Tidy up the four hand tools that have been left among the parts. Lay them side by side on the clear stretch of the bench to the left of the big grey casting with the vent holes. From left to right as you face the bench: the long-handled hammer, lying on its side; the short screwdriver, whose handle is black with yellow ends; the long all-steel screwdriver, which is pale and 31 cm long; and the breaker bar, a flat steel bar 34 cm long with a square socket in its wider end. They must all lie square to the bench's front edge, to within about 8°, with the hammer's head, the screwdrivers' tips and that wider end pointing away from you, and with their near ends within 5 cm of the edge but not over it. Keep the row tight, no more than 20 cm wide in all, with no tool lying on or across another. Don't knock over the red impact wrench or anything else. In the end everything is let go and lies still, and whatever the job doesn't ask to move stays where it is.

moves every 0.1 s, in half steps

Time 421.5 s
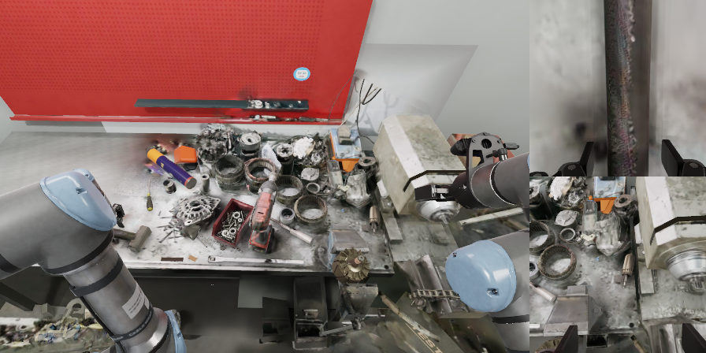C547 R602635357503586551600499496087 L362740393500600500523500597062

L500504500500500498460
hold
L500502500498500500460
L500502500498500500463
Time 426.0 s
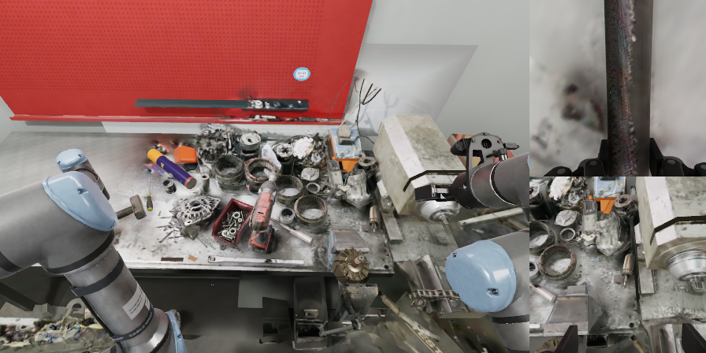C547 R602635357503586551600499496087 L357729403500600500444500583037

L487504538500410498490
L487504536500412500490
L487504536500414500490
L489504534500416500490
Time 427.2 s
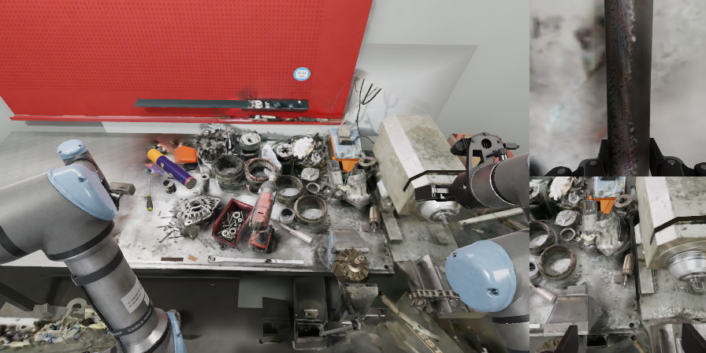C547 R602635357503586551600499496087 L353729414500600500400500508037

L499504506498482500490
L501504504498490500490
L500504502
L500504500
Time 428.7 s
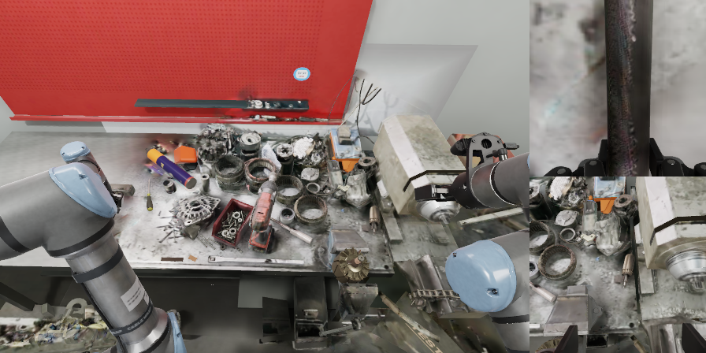C547 R602635357503586551600499496087 L353733415500600499400500501037

L500540500
L502536498
L502530498
L502526498
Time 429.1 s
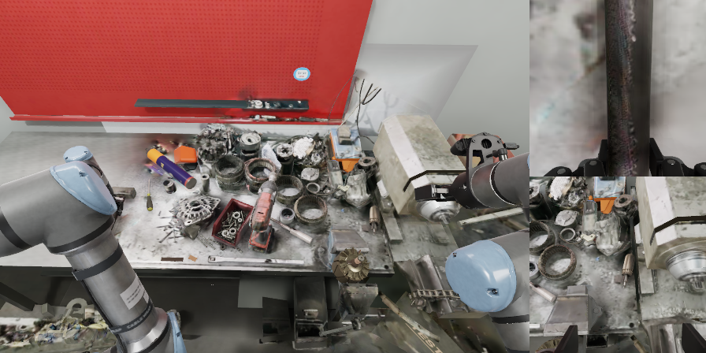C547 R602635357503586551600499496087 L353738415500600499400500501037

L502522498
L502516498
L500512498
L500508500500500500514
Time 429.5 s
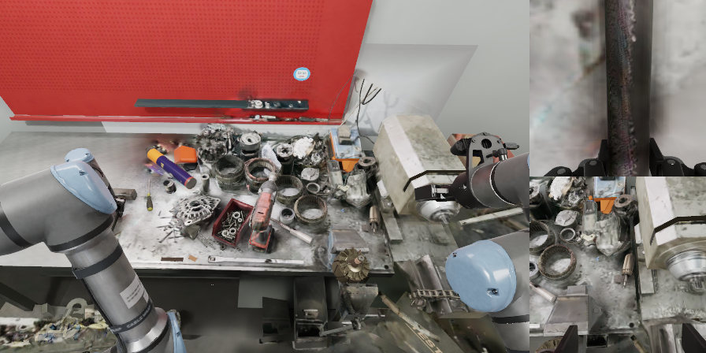C547 R602635357503586551600499496087 L353740414500600499400500501037

L500504500500500500509
L500502500500500500509
L502502500500500500509
L502502498500500500506
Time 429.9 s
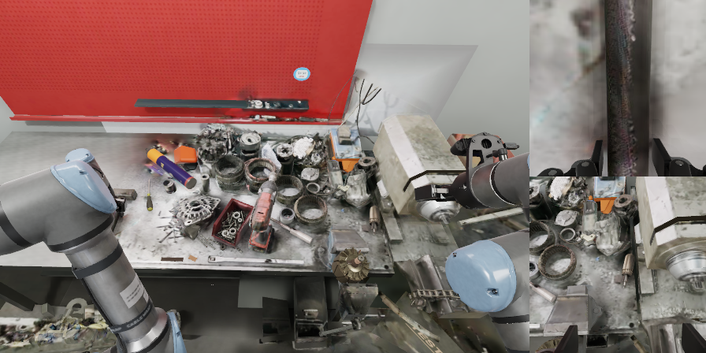C547 R602635357503586551600499496087 L353740415500600500400500501046

hold
hold
hold
hold
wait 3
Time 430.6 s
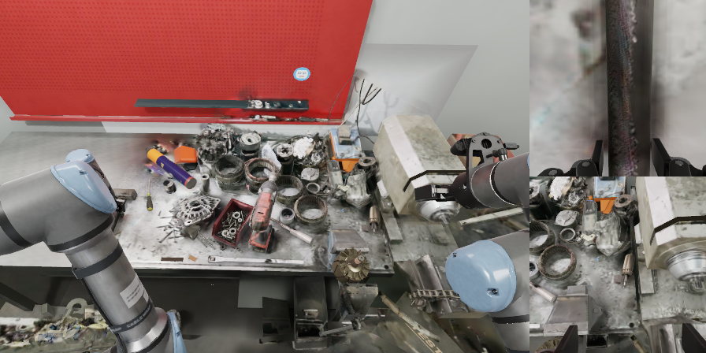C547 R602635357503586551600499496087 L353740414500600500400500501046

L500486500
L500474502
L500462502
L498454502
L498456502
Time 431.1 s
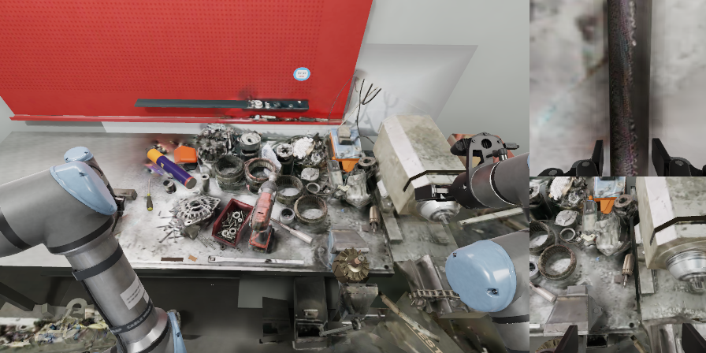C547 R602635357503586551600499496087 L353737414500600499400500501046

L498454502
L498454502
L498452502
L498450502
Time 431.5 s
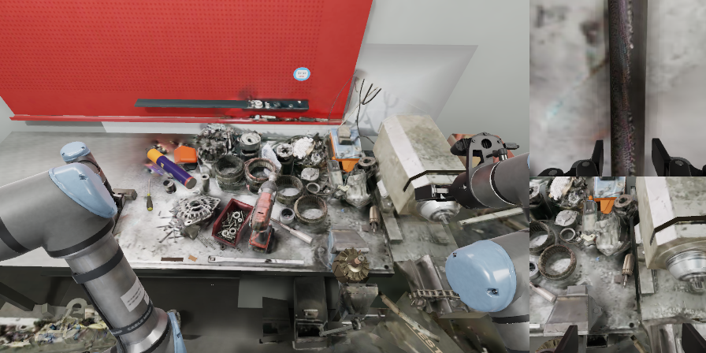C547 R602635357503586551600499496087 L353732414500600499400500501046

L498460502
L498472502
L498482502
L498490502
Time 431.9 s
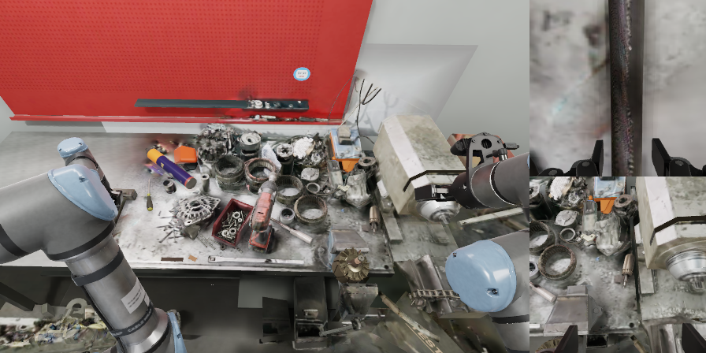C547 R602635357503586551600499496087 L353728414500600499400500501046

L498494502
L498498502
hold
hold
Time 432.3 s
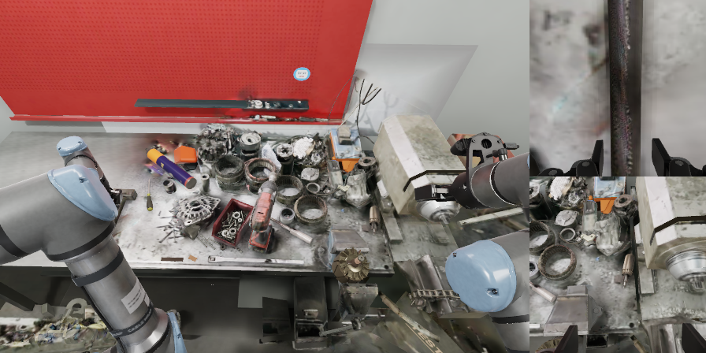C547 R602635357503586551600499496087 L353727414500600500400500501046

hold
L507504505500498500500
L529506516500490500500
L559510532500480500500
L592514548500468500500
L621518558500458500500
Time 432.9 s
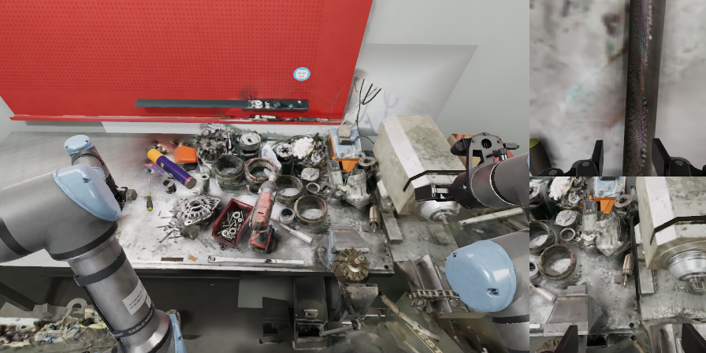C547 R602635357503586551600499496087 L359728418500600500400500494046

L640520563500454500500
L646520560500452500500
L637520551500456500500
L609516539500464500500
